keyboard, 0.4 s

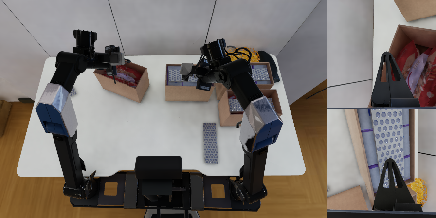R 116 674 417, -32 83 46, 17 -42 89, 0. L -155 666 482, 73 57 38, 2 53 -85, 0. Camera 861, -1 92 38, 100 2 0

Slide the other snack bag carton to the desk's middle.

R> a44 r5 w1 i3 e3 j3 L> a44 r2 w13 i4
